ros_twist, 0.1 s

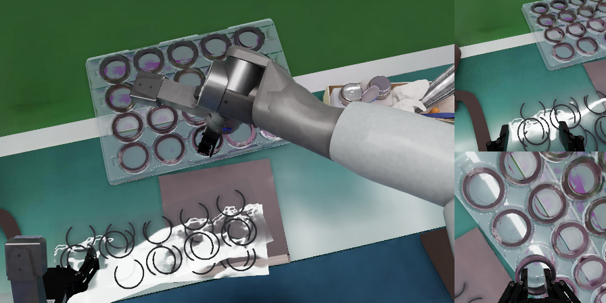R 537 -29 39, 14 14 -98, 84 -54 4, 21. L 378 233 81, 75 -17 -65, -21 -98 0, 70. Camera 169 20 998, 33 -8 -94, -22 -97 0

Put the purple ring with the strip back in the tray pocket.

right_twist: {linear: {x: 0.015, y: 0.022, z: -0.009}, angular: {x: 0.00, y: 0.00, z: 0.00}}
right_gripper: {position: 0.028}
left_twist: {linear: {x: 0.000, y: 0.000, z: 0.000}, angular: {x: 0.00, y: 0.00, z: 0.00}}
left_gripper: {position: 0.070}
